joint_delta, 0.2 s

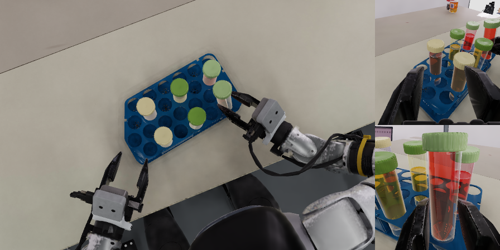R joints -6 -72 56 -21 40 -35 -21, 254 -121 84, 85 50 -12, 51 -86 1, 28. L joints 30 69 2 -51 -52 1 -1, 220 91 151, 74 -65 -19, -66 -75 0, 43. Camera 136 23 847, 14 -7 -99, -43 -90 0

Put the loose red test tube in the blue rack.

R516545500568468441517487 L500500500500500500500501
